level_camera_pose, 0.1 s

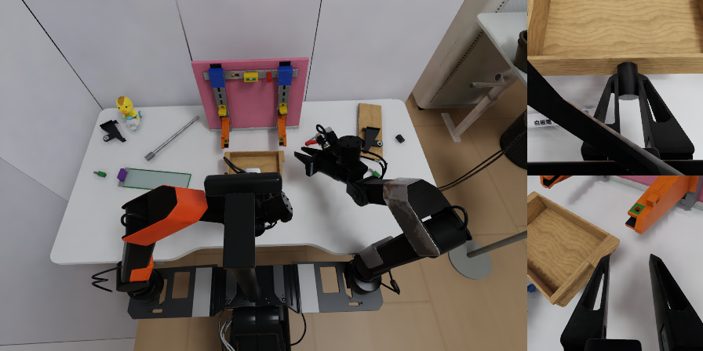R 102 682 466, -66 37 66, 75 21 63, 31. L -37 725 380, -2 51 86, 100 1 2, 16. Camera 806, -1 87 49, 100 1 0
R526670367434537566575521563031 L491681345498551586600501502016

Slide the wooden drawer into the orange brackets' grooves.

L491681348498550586600499503001
